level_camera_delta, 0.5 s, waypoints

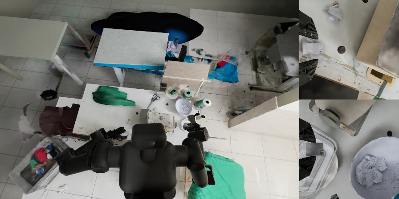R 332 1362 239, -14 93 35, 93 1 36, 29. L -230 1403 170, 47 87 16, 33 0 -94, 43. Camera 1451, -1 94 34, 100 1 0

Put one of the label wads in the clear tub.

R508516502500499499514 L500500500500500500502
